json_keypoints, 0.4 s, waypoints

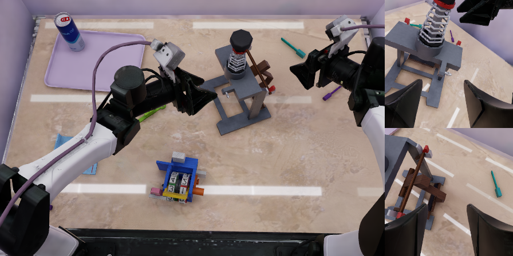R 457 -261 213, 74 57 -34, 59 -80 -6, 55. L 378 -18 228, 50 -86 -11, -78 -50 37, 57. Camera 1 -10 907, 37 3 -93, 2 -100 -2
{"right": {"points": [368.0, -330.0, 254.1, 435.2, -231.2, 215.1, 479.5, -291.3, 210.8]}, "left": {"points": [317.6, 85.1, 241.9, 347.3, -37.4, 242.3, 407.8, 1.5, 214.0]}}

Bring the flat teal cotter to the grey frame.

{"right": {"points": [400.8, -369.6, 223.3, 459.0, -267.4, 181.7, 505.1, -317.7, 178.5]}, "left": {"points": [313.2, 92.9, 255.2, 331.3, -29.2, 233.8, 392.0, 4.3, 214.8]}}
